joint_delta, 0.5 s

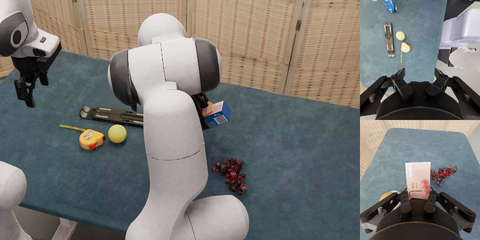R joints 33 24 -15 -118 -33 123 85, 540 -180 115, -1 -59 -81, -100 -3 3, 47. L joints 1 -40 1 -153 -1 112 44, 330 257 309, -2 -2 -100, -100 -5 2, 85. Camera -492 -363 1194, 67 18 -72, 26 -97 0

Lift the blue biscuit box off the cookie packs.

R502502437487405489525461
